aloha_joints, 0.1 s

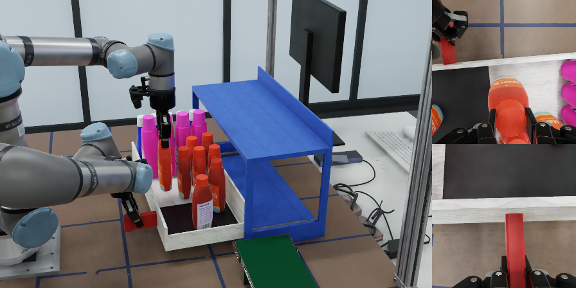R joints 150 -44 69 -127 -107 55, 358 355 66, 31 1 -95, 6 -100 0, 18. L joints -59 -86 -106 -78 91 -149, 457 485 251, 0 0 -100, 0 100 0, 35. Camera 269 -1102 1005, 19 88 -43, 98 -21 0
[-1.037, -1.495, -1.852, -1.368, 1.586, -2.608, 0.40, 2.620, -0.763, 1.212, -2.214, -1.860, 0.955, 0.20]

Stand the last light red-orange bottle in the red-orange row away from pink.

[-1.023, -1.499, -1.863, -1.354, 1.586, -2.615, 0.00, 2.621, -0.768, 1.213, -2.215, -1.861, 0.956, 0.00]
